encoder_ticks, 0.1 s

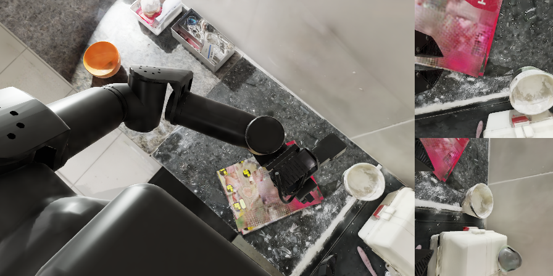R joints 60 -23 -28 -127 -31 12 16, 271 -387 148, 82 14 -56, 14 -99 -4, 103. L joints -44 9 -71 -88 122 30 66, 319 -183 113, 5 -41 -91, -19 -90 39, 17. Camera 163 26 903, 12 11 -99, 68 -73 0
2732,1787,1734,598,1699,2182,2226,103,1551,2153,1235,1045,3431,2391,2801,17

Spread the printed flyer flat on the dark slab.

2732,1787,1734,598,1699,2182,2226,103,1530,2106,1155,1122,3396,2452,2730,22
